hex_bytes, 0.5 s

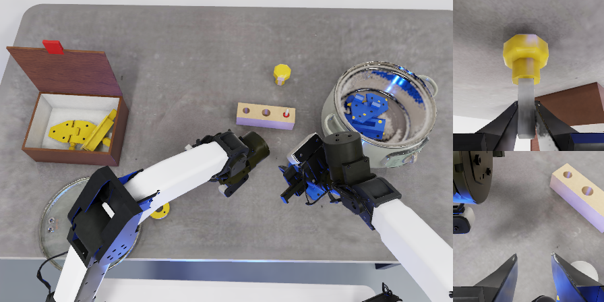R 138 743 305, -47 72 50, 73 0 69, 30. L -79 797 358, -49 71 51, -71 1 -70, 14. Camera 882, 1 91 41, 100 -1 0

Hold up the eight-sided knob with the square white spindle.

800800800800800800A758387FC83A7FB811806B25
